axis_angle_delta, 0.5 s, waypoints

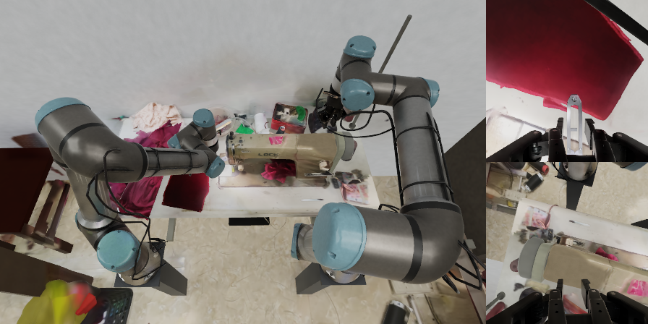R 410 -319 321, 0 0 -100, -25 97 0, 30. L 443 120 15, 1 -3 -100, 94 34 0, 34. Camera -200 -9 1072, 52 0 -86, -1 -100 0

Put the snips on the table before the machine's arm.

right position: 0.0 0.0 0.0; rotation: -0.62 0.57 -0.53 0.1; gripper: 3.0
left position: 0.0 0.0 -0.5; rotation: -0.07 0.51 -0.86 0.1; gripper: 3.4
